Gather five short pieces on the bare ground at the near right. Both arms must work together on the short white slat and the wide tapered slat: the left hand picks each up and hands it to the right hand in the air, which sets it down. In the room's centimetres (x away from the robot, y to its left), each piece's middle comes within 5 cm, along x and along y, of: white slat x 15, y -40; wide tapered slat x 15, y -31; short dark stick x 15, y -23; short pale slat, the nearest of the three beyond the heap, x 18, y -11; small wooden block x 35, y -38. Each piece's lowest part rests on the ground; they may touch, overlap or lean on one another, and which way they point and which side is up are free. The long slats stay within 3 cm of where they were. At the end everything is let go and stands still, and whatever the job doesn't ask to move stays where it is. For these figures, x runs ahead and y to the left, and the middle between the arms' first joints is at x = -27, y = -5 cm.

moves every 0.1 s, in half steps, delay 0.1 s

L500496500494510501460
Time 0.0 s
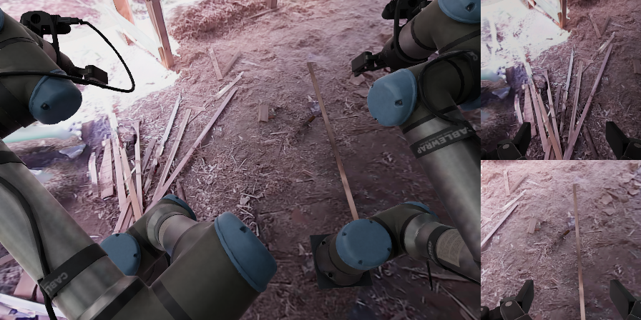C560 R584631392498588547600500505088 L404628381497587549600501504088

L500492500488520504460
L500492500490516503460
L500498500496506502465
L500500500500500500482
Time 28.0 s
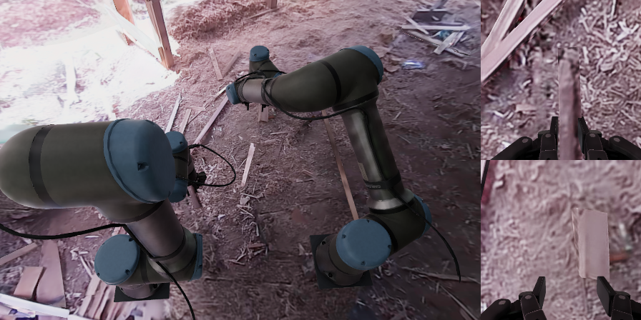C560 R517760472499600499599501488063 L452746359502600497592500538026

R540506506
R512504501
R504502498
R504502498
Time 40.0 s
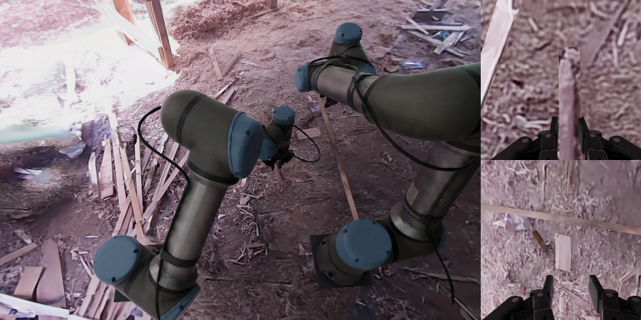C560 R580712440505600506523505403045 L535767396501600493598500519026

L498508501500502500514
L498502501500502500512
L498492501500500500512
L498484501500500500505
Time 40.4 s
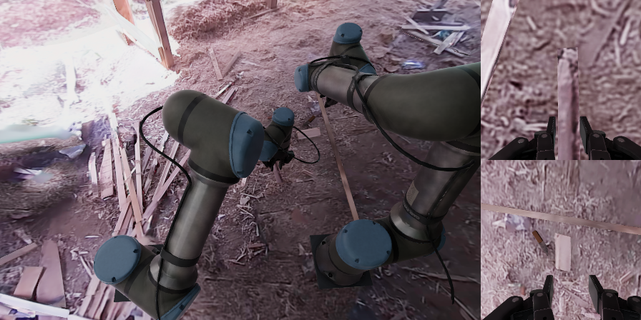C560 R580712440505600506523505403045 L535768396501600492598500518035

L499454503
L500428500
L500398500
L500384500
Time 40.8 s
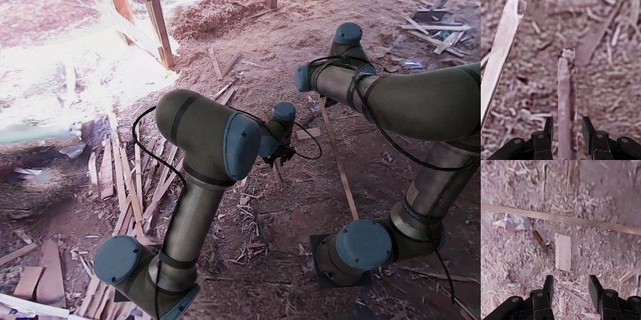C560 R580712440505600506523505403045 L535759396501600492598501518038

L499420503
L500464504
L501498502
L500500500
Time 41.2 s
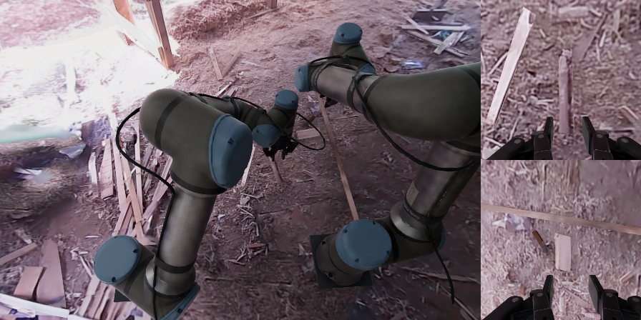C560 R580712440505600506523505403045 L535747396501600492598500518038

L491500509
L464502531
L423506564500498500500
L380510594
L339512614500496500500
L298514623501494502500
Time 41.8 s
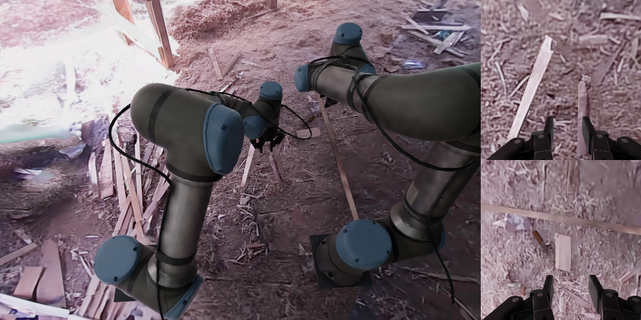C560 R580712440505600506523505403045 L520748409501600493598500519038

L260516623499494503500
L227518614499494503500
L200518592496494502500
L304512549
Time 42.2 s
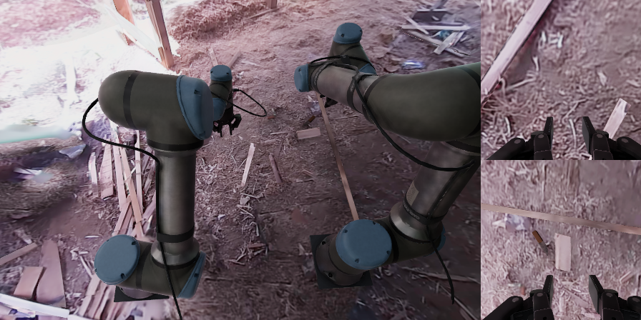C560 R580712440505600506523505403045 L475750431500600492597502523038

L292512531497496499500
L254516515497496499500
L281512512
L291512488496496500500
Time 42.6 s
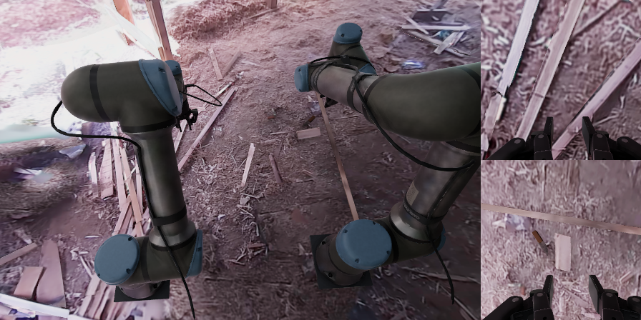C560 R580712440505600506523505403045 L431753437501600491597502526038

L264514467496496500500
L292512469
L310512451497496499500
L295512429496496497500
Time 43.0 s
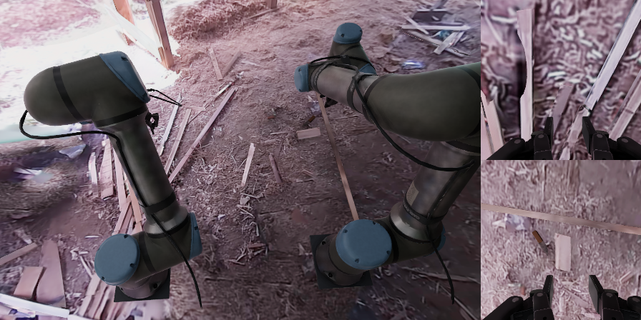C560 R580712440505600506523505403045 L394755433501599489596502528038

L238514394495494496500
L280514387495496496500
L316512388495496496500
L357510400
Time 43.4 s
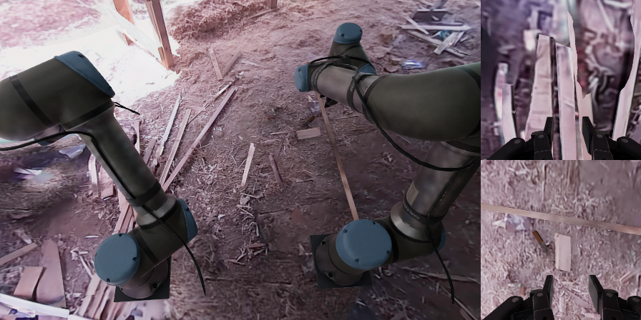C560 R580712440505600506523505403045 L353757415503599486595501531038

L398508421498496496500
L440506448
L474504478
L494500494
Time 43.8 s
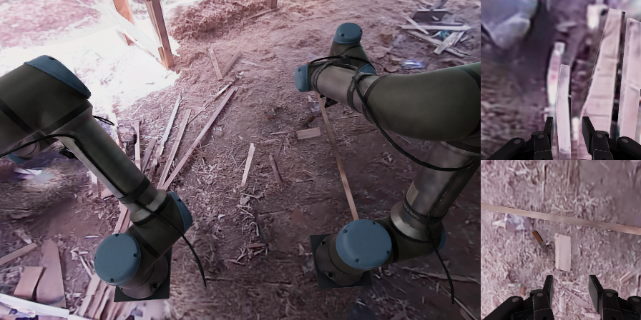C560 R580712440505600506523505403045 L336758402505599485594500533038

hold
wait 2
L496526509500504500500
L491574525500510500500
L490594533500512500500
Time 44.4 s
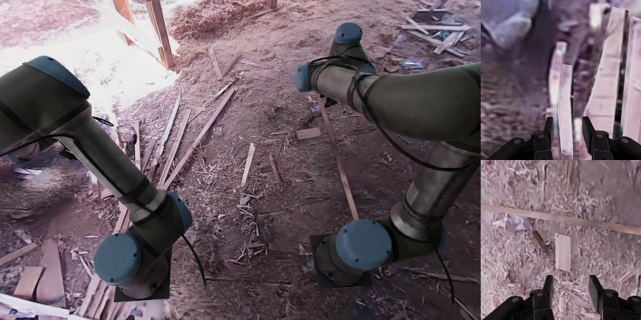C560 R580712440505600506523505403045 L335761403505599485595500532038

L496562518500508500500
L498518505
hold
hold
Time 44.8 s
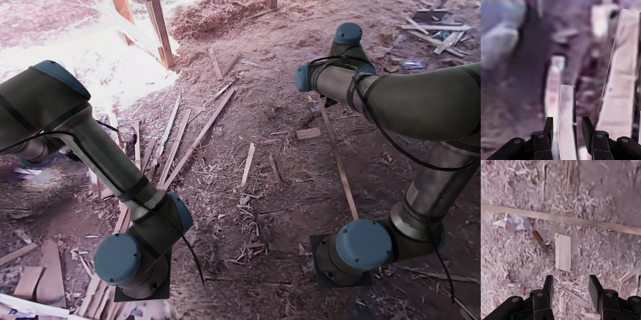C560 R580712440505600506523505403045 L334770406505599485596500527038

hold
L500504500
L500508500
L500510500
L500508500
L500504500500500500462
L500504500500500500462
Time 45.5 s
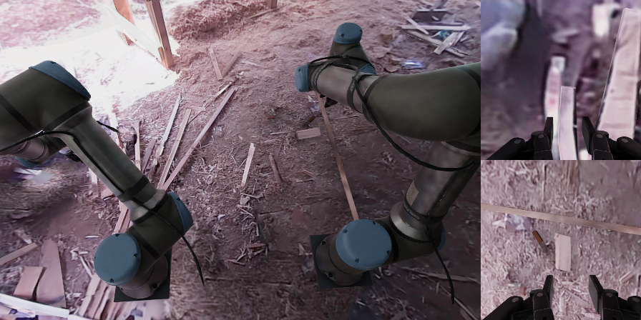C560 R580712440505600506523505403045 L334771406505599485596500527037

L500502500500500500464
L502502499500500500477
L502502499500500500477
L502502499500500500477
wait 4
L502490499
L502478499
L500442500
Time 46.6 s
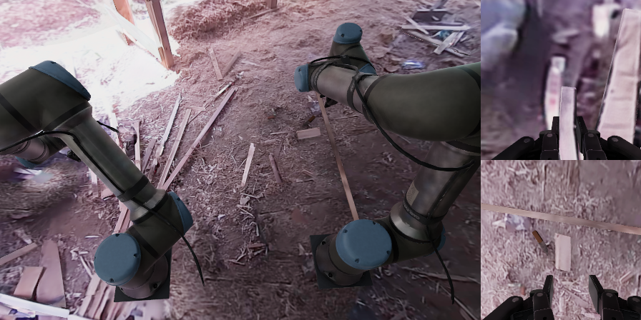C560 R580712440505600506523505403045 L334771406504599485596500527023

L500414500
L500388500
L500382500
L500422500
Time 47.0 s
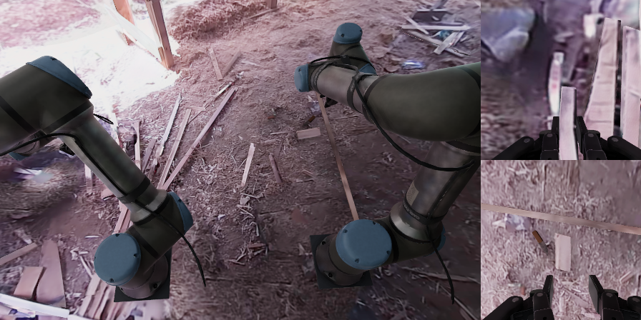C560 R580712440505600506523505403045 L334755406505599485596500527023

L498466501
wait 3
R493502499500496500500
R476502497500486500500
R449506494499470498500
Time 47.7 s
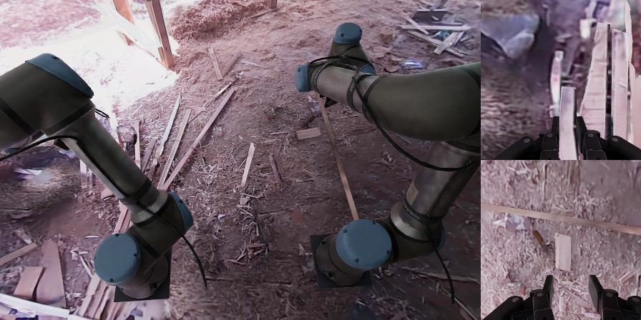C560 R579712440505600507525505403045 L334748406504599485596500527023

R423508487501454497500
R398510480501440497500
R382510471501430497500
R366512463501420497500
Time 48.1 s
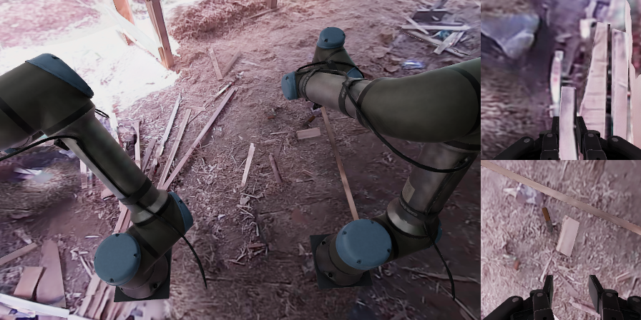C560 R565714438504600508553505415045 L334748406504599485596500527023

R358514452501412497500
R353516443501408497500
R355516433501406497500
R359514424503404496500
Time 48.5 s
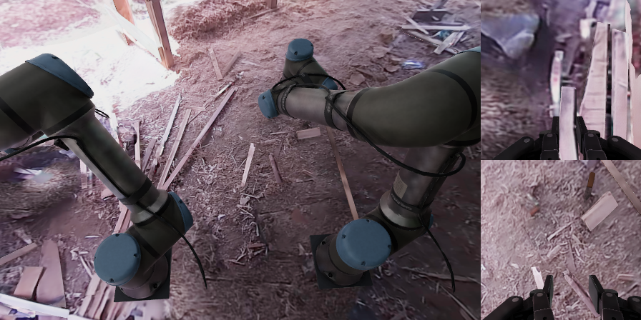C560 R538716429501599510590504457045 L334748406504599485596500527023

R367514418503404496500
R376514415503408496500
R389514417503414496500
R403512418504422498500
